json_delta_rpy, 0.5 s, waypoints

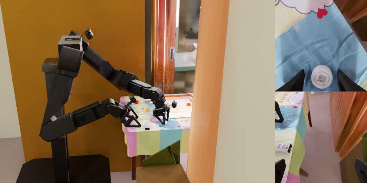R 332 -265 102, 83 1 -56, 1 -100 0, 99. L 515 -105 15, 28 -20 -94, -56 -83 0, 48. Camera 150 -1693 791, 12 93 -34, 99 -13 0

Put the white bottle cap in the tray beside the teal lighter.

{"right": {"position": {"x": 0.0, "y": 0.1, "z": -0.1}}, "left": {"grip": 0.21}}
